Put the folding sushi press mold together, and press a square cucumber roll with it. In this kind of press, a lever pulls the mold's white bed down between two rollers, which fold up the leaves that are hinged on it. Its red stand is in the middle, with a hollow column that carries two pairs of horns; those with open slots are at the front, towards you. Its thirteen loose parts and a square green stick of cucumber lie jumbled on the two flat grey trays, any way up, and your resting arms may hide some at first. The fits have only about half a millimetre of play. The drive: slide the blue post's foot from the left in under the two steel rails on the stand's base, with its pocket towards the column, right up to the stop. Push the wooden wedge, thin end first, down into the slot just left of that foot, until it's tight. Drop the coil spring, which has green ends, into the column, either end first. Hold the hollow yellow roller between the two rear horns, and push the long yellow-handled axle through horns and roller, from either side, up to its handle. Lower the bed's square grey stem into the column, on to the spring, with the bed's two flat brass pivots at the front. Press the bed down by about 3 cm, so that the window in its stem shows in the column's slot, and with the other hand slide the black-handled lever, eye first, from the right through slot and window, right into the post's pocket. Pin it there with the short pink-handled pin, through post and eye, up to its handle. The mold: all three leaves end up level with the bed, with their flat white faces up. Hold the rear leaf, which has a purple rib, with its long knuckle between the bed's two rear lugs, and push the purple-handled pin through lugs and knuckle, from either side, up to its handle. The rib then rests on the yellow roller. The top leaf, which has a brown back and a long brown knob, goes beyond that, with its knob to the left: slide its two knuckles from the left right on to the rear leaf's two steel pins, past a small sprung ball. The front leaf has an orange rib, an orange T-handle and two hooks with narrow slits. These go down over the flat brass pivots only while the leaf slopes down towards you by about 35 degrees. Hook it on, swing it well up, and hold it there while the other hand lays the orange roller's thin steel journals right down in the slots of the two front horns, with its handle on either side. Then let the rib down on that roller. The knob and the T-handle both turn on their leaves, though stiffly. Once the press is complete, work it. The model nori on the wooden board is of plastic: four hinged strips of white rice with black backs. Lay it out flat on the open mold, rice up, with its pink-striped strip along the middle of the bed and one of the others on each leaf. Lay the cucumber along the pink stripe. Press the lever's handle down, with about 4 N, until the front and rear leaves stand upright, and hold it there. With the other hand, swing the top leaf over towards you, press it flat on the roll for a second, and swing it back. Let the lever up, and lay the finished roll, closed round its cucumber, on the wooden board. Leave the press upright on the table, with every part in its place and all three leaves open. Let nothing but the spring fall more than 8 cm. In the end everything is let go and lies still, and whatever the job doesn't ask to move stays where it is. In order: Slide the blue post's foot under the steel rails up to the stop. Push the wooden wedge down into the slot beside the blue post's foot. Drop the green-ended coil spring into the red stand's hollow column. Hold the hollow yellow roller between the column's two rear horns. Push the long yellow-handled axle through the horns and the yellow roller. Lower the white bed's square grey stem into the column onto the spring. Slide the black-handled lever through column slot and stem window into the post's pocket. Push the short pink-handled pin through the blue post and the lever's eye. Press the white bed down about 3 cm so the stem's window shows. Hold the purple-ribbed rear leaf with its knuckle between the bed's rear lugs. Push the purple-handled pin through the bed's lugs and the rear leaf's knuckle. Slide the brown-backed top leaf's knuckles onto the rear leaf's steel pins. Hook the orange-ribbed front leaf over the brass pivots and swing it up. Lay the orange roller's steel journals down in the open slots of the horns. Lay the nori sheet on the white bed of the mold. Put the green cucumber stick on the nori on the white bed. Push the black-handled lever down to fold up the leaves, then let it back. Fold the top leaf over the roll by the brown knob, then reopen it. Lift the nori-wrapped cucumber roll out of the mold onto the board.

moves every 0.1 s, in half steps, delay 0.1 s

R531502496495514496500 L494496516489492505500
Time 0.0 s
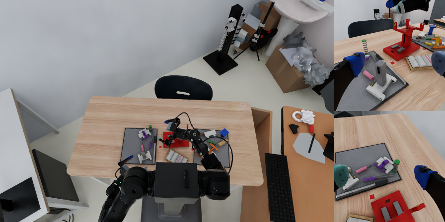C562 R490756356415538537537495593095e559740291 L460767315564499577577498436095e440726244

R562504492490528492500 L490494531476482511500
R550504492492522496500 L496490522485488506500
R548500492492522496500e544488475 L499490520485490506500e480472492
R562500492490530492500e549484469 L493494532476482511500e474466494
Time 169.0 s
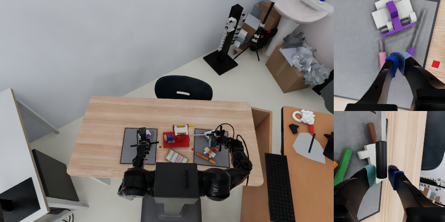C562 R568792363455563563498429570014e582726292 L463792352494587549599500513000e451744275

hold
L503496501
L512492507493506497514
L523486513485512496506
L529480524483514497500
L527480525482514498500
L508490509473506499526
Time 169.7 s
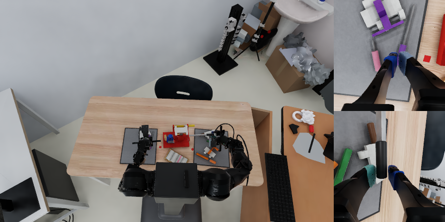C562 R568792363455563563498429570014e582726292 L468790353499592539600498506003e451744281

L489494498466500499527
L480498492463496499515
L475498495466496499500
L482498498478498500500
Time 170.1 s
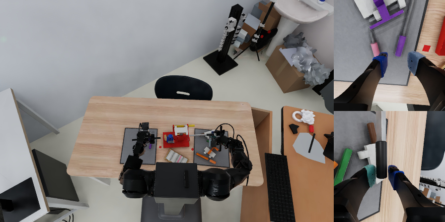C562 R568792363455563563498429570014e582726292 L467789351502599515600497506028e451742290

L488504501489498502500
L494512499491498501500
L497512499490500500500e486488519
L500512500492500498500e485486520
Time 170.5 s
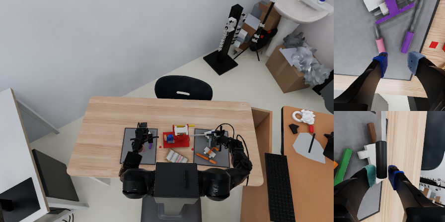C562 R568792363455563563498429570014e582726292 L465791350502600504600498507028e451741294

L489510502492500503500
L489508502
L496502505
L499498503
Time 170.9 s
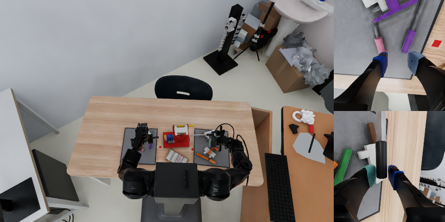C562 R568792363455563563498429570014e582726292 L464793349502600499600498507028e449739297

L501498504
L499498506
L501498504
L501498504
hold
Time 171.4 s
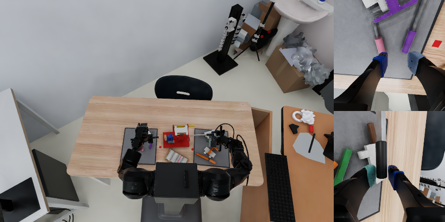C562 R568792363455563563498429570014e582726292 L464793350502600499600498507028e449739297

hold
hold
hold
L519486514514508503500
L539472525528516502500
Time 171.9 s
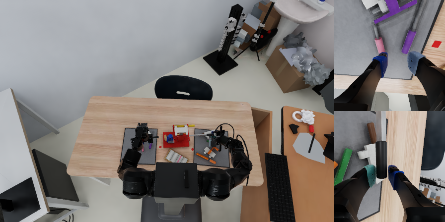C562 R568792363455563563498429570014e582726292 L465793351501600501600499506028e449739296

L527480508534510501500
L503498479530498501500
L482508466528492502500
L482502474531492503500
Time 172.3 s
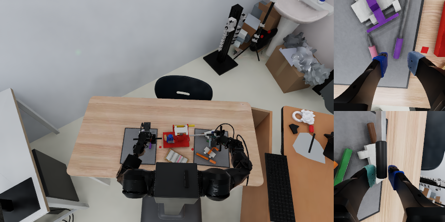C562 R568792363455563563498429570014e582726292 L468790352500597524600499503028e448741289

L484502472530492501500
L489502473526494499500
L491502480517494500500
L493506490508496502500
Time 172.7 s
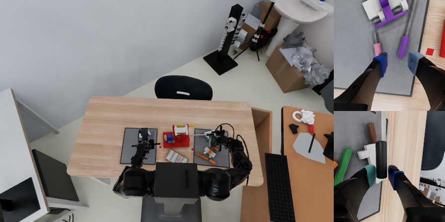C562 R568792363455563563498429570014e582726292 L466790348498590543600499507028e446742276

L493512497506498501500e520508479
L493516497506498501500e524510479
L493522490504496499500
L493520493
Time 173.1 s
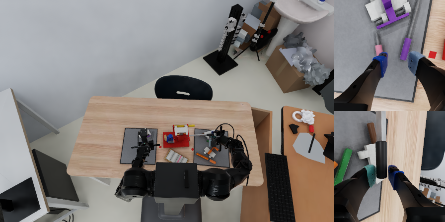C562 R568792363455563563498429570014e582726292 L465792348497587548600499509028e448743272

L495514493
L497506495
L497504495
L497502495
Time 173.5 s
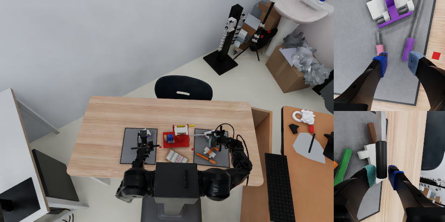C562 R568792363455563563498429570014e582726292 L464793348496587549600499509028e449743271

L497504495
L497504495
L498502497
Le507502493
Le508502494
hold
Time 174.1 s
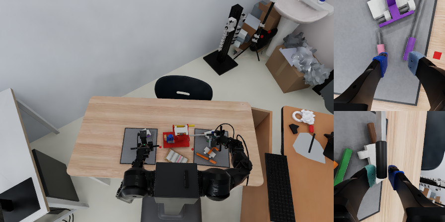C562 R568792363455563563498429570014e582726292 L464794348496587549600499510028e450743271

hold
hold
L510502510500502500500
L520506523500506500500
L507518517502498499500
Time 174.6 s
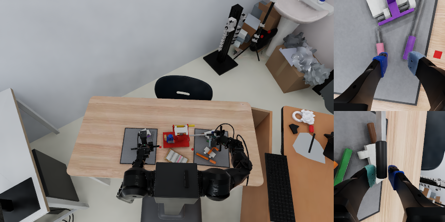C562 R568792363455563563498429570014e582726292 L465795348497588548600499509028e451744271

L486524507503490501500
L486528505500492500500
L496524515
L503518515
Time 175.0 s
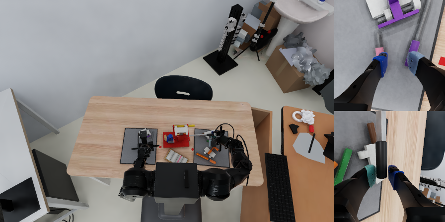C562 R568792363455563563498429570014e582726292 L464800349495588548599499512028e453745273

L502510518
L502506511502502499471
L503500508502502499471
L498482508503500501485
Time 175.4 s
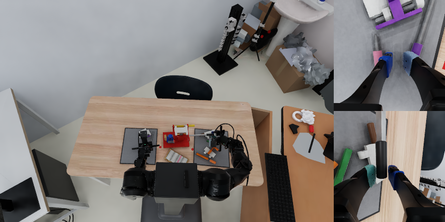C562 R568792363455563563498429570014e582726292 L464802350495588548599499512007e454745275

L495466506
L496446508
L497434507
L498456504
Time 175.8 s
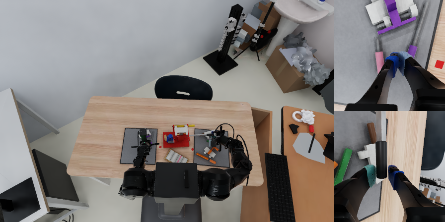C562 R568792363455563563498429570014e582726292 L464795351496588548599498512000e452744275

L498482504e507502495
Le511504498
hold
hold
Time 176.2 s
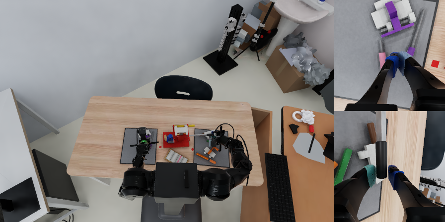C562 R568792363455563563498429570014e582726292 L463791352495587549599499512000e452744274

hold
L510494490501504502529
L519488482503508501529
L521490481502508499520
L508502487
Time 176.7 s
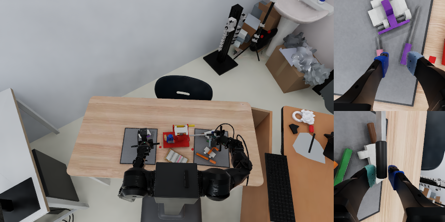C562 R568792363455563563498429570014e582726292 L465790350496586550600499509027e452744272

L497510492500500500500
L494514495
L493514493498498501500
L493514493497496499500
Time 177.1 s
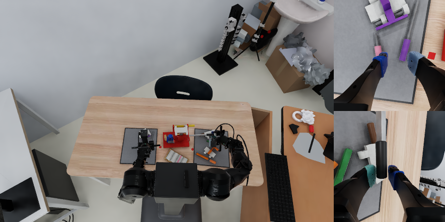C562 R568792363455563563498429570014e582726292 L465791348497586550600499508028e452744270

L493516493
L495512496
L498508497e511502495
Le511502495
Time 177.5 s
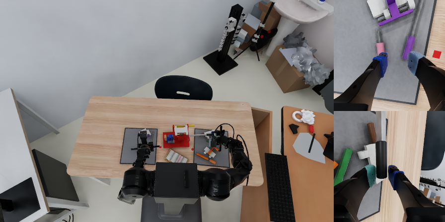C562 R568792363455563563498429570014e582726292 L464793347496587549600499510028e452744269

hold
hold
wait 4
L508502512500504500500
L517504525500510500500
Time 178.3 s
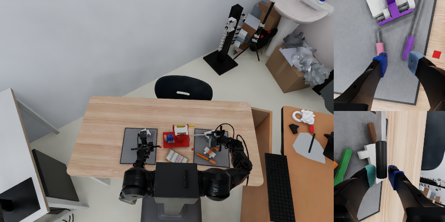C562 R568792363455563563498429570014e582726292 L464794347496587549599498510028e453744269

L504514519503504501500
L485522510503494501500
L486528507500494500500
L497522517
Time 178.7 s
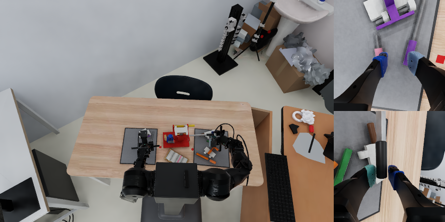C562 R568792363455563563498429570014e582726292 L464798349496587549600500509028e454745272

L505516518
L504508519
L502504511502500499472
L504498509502500499472
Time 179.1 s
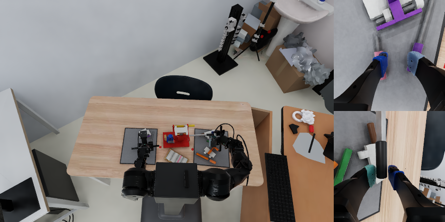C562 R568792363455563563498429570014e582726292 L463802350495587549600500510021e455745273

L500482507503500501485
L497466507
L496444508
L497434507
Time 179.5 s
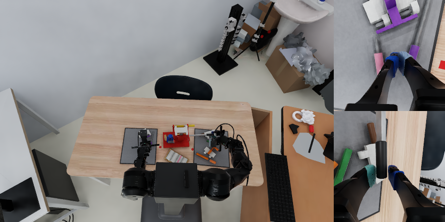C562 R568792363455563563498429570014e582726292 L464798351496587549600499510000e455745274

L499454506
L501480504
hold
hold
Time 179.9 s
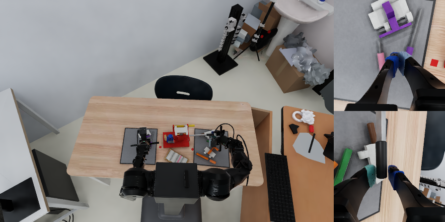C562 R568792363455563563498429570014e582726292 L464792352496587550600499509000e453745273

L497496502
hold
hold
hold
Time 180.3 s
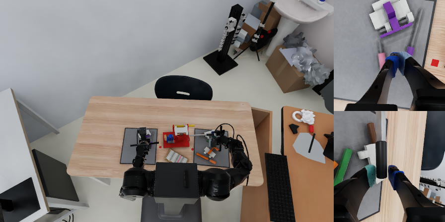C562 R568792363455563563498429570014e582726292 L463791352496587550600499509000e453745273

hold
L510494490500502500529
L519490482502504499529
L523492480502504499520
L511504485499500498500
L500512490
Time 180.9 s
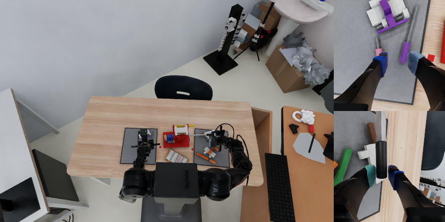C562 R568792363455563563498429570014e582726292 L465790349497586551600499508028e453744271

L496516491497498499500
L494518492497496499500
L495516493
L496518491499496498500
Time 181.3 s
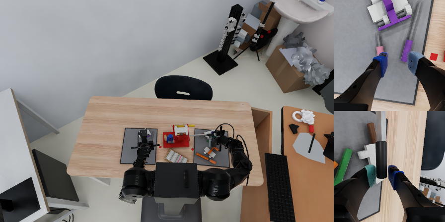C562 R568792363455563563498429570014e582726292 L464792348496586550600499510028e453744270

L496516491
L500510493
L502506496
L503504498
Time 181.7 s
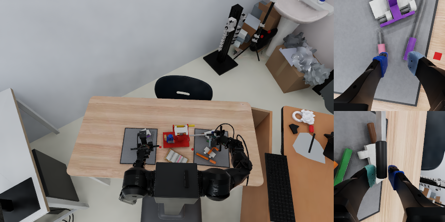C562 R568792363455563563498429570014e582726292 L464793347495586550599499511028e453744269

L503504498
L503504498
L502504499
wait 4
L511502512500504500500
L520506523500508500500
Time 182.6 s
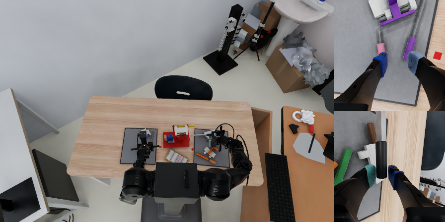C562 R568792363455563563498429570014e582726292 L464794347495587549599499511028e453745269

L505516518500500500500
L487524509501492502500
L487528506500494500500
L494522516
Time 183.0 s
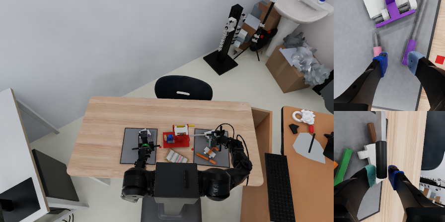C562 R568792363455563563498429570014e582726292 L464798349495587549599499512028e455745272

L499514520
L499510516
L500504510501500502472
L499500506501500502472
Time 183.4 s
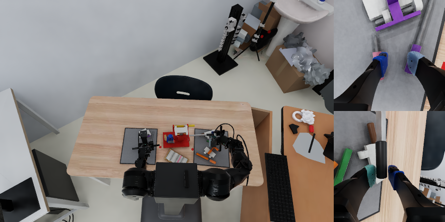C562 R568792363455563563498429570014e582726292 L464802351495587549599499513021e456746274

L499482506503500501485
L495468503
L495446503
L494436502
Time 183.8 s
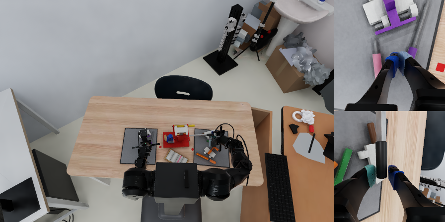C562 R568792363455563563498429570014e582726292 L464798352495587550599498513000e456745274

L498456504
L499482503
hold
L496500498
